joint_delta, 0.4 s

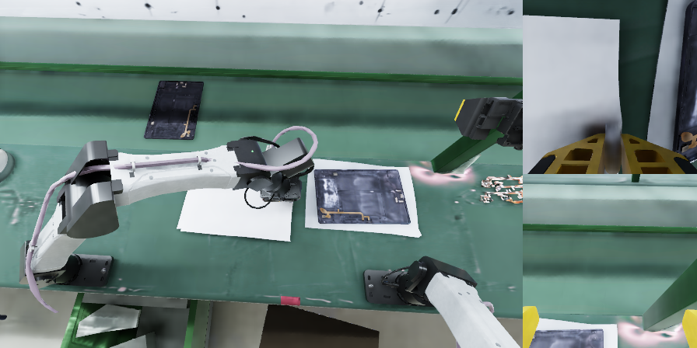R joints -18 51 65 -47 -14 -11, 272 -444 318, 85 -1 -53, 0 -100 2, 94. L joints -67 140 116 -43 3 -67, 212 -125 30, 11 -39 -92, -4 -92 38, 8. Camera -18 -70 653, 41 3 -91, 5 -100 -1

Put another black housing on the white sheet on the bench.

R499620504400355249428 L501499508493500501513
